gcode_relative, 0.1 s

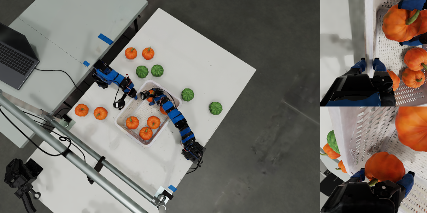R 102 35 82, 21 68 -70, -81 -28 -51, 70. L 13 93 98, 1 -22 -98, 5 -97 22, 14. Camera -167 -240 1282, 19 16 -97, 64 -77 0

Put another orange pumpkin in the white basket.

T1 G91 G1 X0.6 Y1.2 Z-8.4 A-0.3 B0.1 C0.0 S31.1
T2 G91 G1 X0.0 Y0.0 Z0.0 A0.0 B0.0 C0.0 S0.0
